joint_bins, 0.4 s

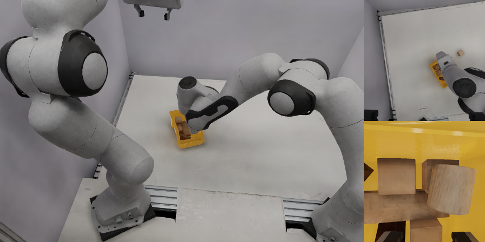R joints 2 49 3 -92 -20 146 3, 422 194 47, 19 -1 -98, 91 38 17, 42. L joints 24 -24 20 -111 8 88 39, 425 319 562, 0 -1 -100, -15 -99 1, 78. Camera -434 123 993, 67 8 -74, 11 -99 0

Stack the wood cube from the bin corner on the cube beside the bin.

128 131 128 128 127 130 129 136 128 128 128 128 128 128 128 254
